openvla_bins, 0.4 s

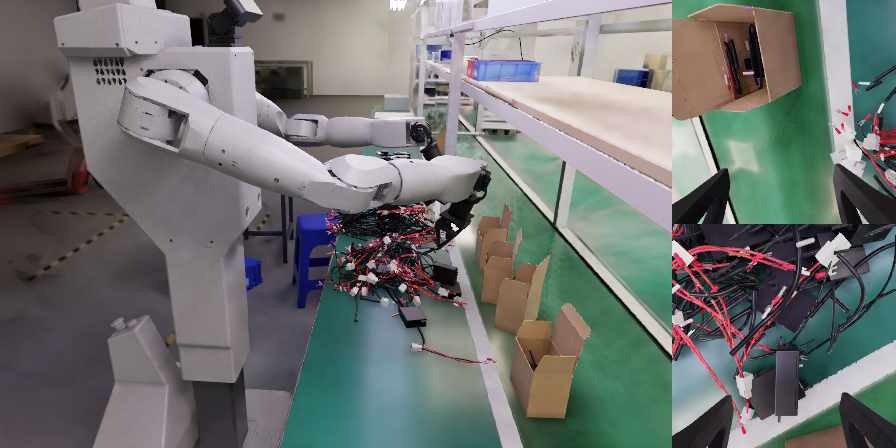R 311 46 1415, -28 81 51, 58 -28 76, 64. L 381 -122 1651, 49 86 14, -81 39 43, 64. Base. Head 0 54. Camera 685, 0 -94 -34

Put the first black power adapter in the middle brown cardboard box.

127 130 137 126 123 128 185 127 125 133 128 128 128 187 128 128 128 128 128
